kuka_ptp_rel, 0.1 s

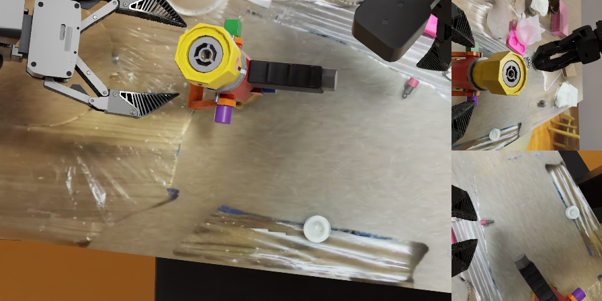R joints -94 -40 142 -89 -12 -19 38, 321 -199 86, -28 23 -93, 63 78 1, 26. L joints -76 46 -135 -89 48 -28 -20, 309 38 125, -7 -85 -51, -100 9 -1, 73. Camera 146 -210 901, 8 25 -96, 2 -97 -25

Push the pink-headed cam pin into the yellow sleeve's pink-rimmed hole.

R: PTP_REL {A1 0.72, A2 0.68, A3 0.01, A4 1.43, A5 0.52, A6 -0.90, A7 -0.26}
R: GRIP(26.4)
L: GRIP(72.6)
